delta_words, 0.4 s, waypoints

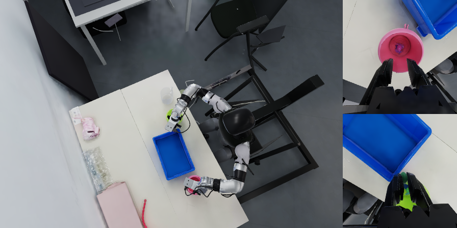R 5 1290 308, -18 92 -36, -88 1 47, 16. L 151 1308 -53, -8 100 4, 40 0 91, 29. Camera 1427, 0 95 30, 100 0 0

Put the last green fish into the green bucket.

R right 16 down 19 away 100 tipaway 16 cw 3 tipright 9 close 7 L open 1
